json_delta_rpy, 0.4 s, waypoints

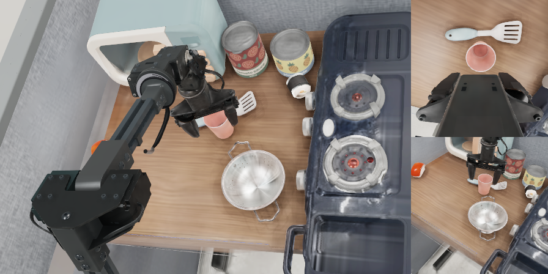R 357 27 74, -5 -2 -100, 37 -93 0, 51. Camera -10 -266 762, 41 36 -83, 19 -93 -31

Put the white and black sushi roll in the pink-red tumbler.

{"arm": {"position": {"x": 50.6, "y": -47.2, "z": 11.6}, "rotation": {"roll": -6.0, "pitch": -5.6, "yaw": 3.8}, "grip": 0.78}}
